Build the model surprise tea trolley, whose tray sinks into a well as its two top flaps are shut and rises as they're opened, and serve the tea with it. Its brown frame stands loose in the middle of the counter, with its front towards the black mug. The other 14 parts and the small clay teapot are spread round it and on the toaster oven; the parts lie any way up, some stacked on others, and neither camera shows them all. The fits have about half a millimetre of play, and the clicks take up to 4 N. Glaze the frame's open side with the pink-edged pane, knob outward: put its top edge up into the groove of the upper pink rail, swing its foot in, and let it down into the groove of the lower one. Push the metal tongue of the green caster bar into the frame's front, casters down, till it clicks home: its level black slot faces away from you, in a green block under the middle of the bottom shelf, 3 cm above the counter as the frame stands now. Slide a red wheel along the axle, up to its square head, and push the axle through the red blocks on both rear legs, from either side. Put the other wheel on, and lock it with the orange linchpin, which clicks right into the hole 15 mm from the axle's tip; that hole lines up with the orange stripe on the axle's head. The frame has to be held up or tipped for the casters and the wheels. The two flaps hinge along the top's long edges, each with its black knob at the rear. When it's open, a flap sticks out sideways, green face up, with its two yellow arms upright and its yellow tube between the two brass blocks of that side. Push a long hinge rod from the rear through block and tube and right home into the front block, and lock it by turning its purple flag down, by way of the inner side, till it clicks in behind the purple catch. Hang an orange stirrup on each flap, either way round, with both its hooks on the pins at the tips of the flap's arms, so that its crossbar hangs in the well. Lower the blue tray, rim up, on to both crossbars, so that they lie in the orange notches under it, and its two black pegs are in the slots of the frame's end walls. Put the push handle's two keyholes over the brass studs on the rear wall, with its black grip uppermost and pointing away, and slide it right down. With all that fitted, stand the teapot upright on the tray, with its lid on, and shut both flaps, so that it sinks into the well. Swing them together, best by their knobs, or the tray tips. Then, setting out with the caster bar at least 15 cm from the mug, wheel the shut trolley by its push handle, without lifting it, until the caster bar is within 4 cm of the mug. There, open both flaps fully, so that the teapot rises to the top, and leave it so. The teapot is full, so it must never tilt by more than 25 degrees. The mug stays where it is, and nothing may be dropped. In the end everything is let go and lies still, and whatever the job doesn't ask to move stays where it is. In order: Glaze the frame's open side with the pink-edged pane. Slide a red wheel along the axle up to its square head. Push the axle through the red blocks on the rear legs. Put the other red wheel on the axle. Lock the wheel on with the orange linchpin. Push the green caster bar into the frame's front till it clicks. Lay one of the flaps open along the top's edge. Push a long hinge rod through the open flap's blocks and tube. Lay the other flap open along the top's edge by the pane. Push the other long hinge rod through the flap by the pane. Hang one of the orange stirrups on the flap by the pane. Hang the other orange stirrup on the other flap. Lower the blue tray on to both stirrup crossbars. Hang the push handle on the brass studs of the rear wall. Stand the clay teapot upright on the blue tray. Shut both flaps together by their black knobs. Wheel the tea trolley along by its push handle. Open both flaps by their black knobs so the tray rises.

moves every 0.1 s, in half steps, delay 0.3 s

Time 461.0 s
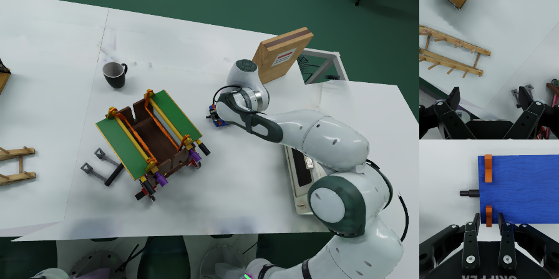C563 R553710369499600499596502529035e600605266 L371633321500600500577500564085e401579206

R497510512
R498506510
R498502510
R500500508
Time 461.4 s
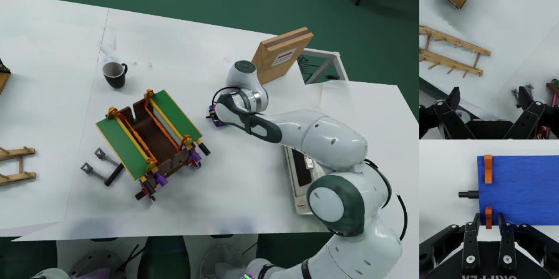C563 R553712369500600499595500530035e600606267 L371633321500600500577500564085e401579206

R499500504
R500500502
hold
hold
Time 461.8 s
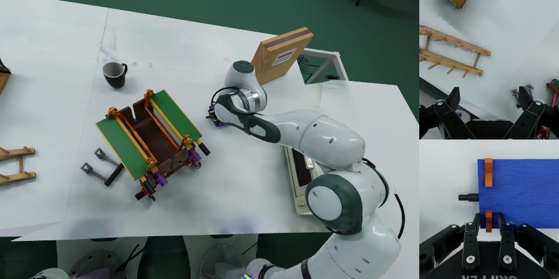C563 R552712370500600500595500530035e600606267 L371633321500600500577500564085e401579206

hold
R501500496
R501500496
R501500496
R501500496
R501500496
R501500496498500500464
R500500498498500500464
R500500498500500500465
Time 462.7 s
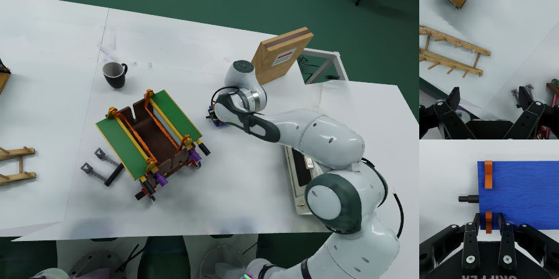C563 R552712371500600500595500530035e600607268 L371633321500600500577500564085e401579206

R500502498500500502481
R500502500500500502489
R500502500500500502489
R500502500500500502489
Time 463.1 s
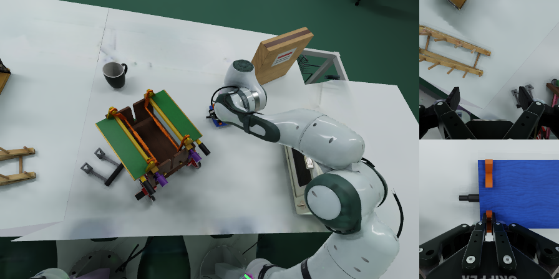C563 R552711371501600499595499530010e600606268 L371633321500600500577500564085e401579206

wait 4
R500462500
R500422500
R500384498
R499352498
R497374493
R498412489
R499452487
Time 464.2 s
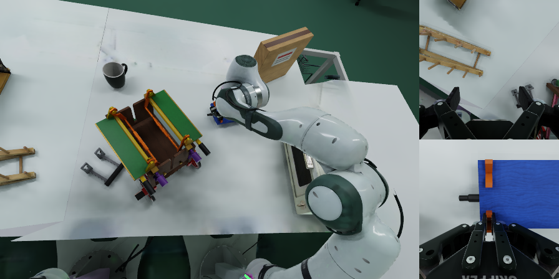C563 R553705372500600499596501529010e600606267 L371633321500600500577500564085e401579206

R498474489
R498482489
R498480491
R498480491
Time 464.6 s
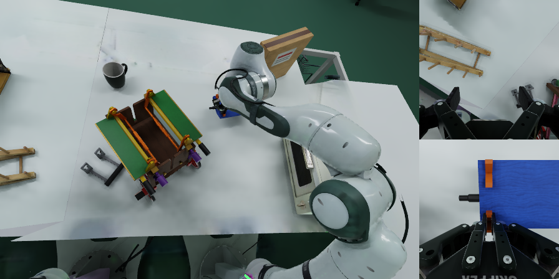C563 R553694372500600499596500528010e599603264 L371633321500600500577500564085e401579206

R499482494
R501486494
R501492496
hold
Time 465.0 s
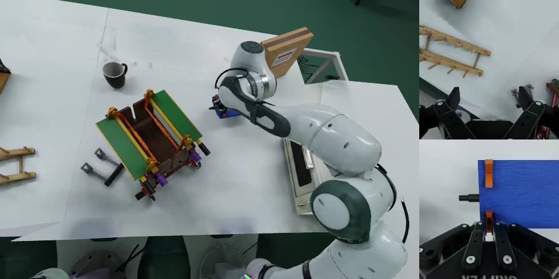C563 R552693371500600499595501530010e599602264 L371633321500600500577500564085e401579206

R502504499
R502506499
R500504498
hold
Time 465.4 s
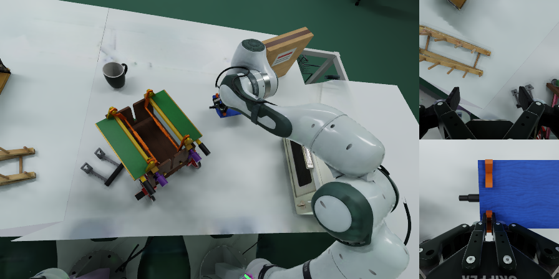C563 R552691371500600499595500530010e599602263 L371633321500600500577500564085e401579206

hold
hold
hold
R488470491503508513490 L514456503499504487460
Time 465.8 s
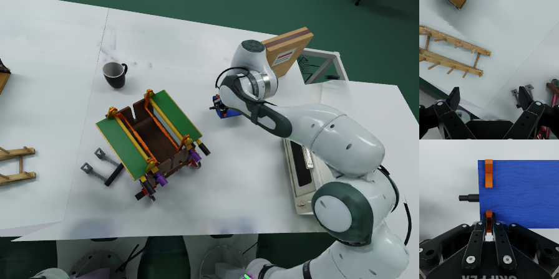C563 R553692370500600499595500530010e600601262 L371633321500600500577500564085e401579206

R478440480502516527490 L527412506498508473460
R472412473503522538490 L555382511497510462460
R475398467502524542490 L572374519498512458461
R479408468503522538490 L580398527497510460477
R482424471502520533490 L581424532496510464484
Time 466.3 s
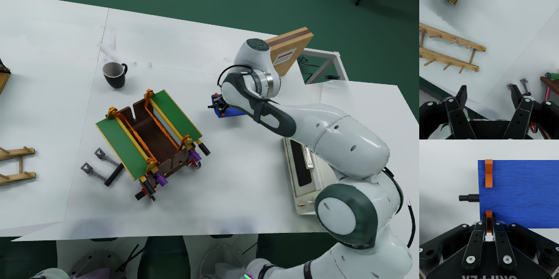C563 R549688369491600498596509526010e601600260 L375627321508600500578494562059e401579208

R483438475501518531490 L577444531495510468500
R488462483501512521490 L552464523495506478500
R489462487501512521490 L553468521497506479500
R484458488501512523490 L561468519497506477500
